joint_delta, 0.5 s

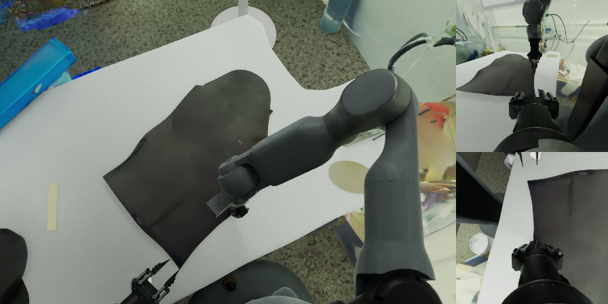R joints -157 -59 78 107 44 -40 -25, 317 -102 13, -6 11 -99, 97 23 -4, 9. L joints 8 -10 96 -115 -38 -21 3, 249 116 68, 31 -81 -50, -93 -36 0, 38. Camera 159 -12 1159, 28 -14 -95, -45 -89 0

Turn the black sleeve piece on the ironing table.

R520481474498536514525491 L500500500500500500500501
